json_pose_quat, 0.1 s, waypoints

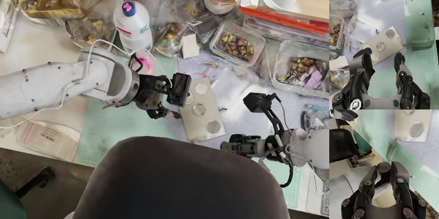R 285 -121 127, -5 75 -66, 28 -62 -73, 27. L 362 12 130, 4 -75 -66, -99 4 -10, 42. Camera 150 4 1100, 19 4 -98, 20 -98 0
{"right": {"position": [0.285, -0.121, 0.127], "rotation": [0.410, -0.901, -0.141, -0.036], "gripper": 0.027}, "left": {"position": [0.362, 0.012, 0.130], "rotation": [0.267, 0.616, -0.669, 0.318], "gripper": 0.042}}

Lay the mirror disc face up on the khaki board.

{"right": {"position": [0.295, -0.086, 0.144], "rotation": [0.482, -0.866, -0.125, -0.045], "gripper": 0.012}, "left": {"position": [0.349, 0.016, 0.147], "rotation": [0.311, 0.591, -0.646, 0.370]}}
